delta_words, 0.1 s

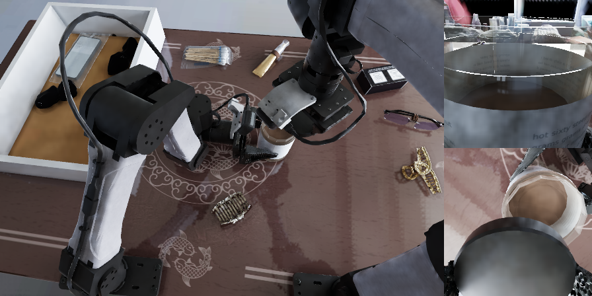R 135 407 247, 1 100 -1, -57 1 82, 77. L 99 520 253, 98 0 -18, -18 -2 -98, 76. Camera 571, -4 91 41, 100 4 0

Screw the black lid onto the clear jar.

R left 5 ccw 1 close 19 L left 10 up 6 near 1 cw 1 close 30
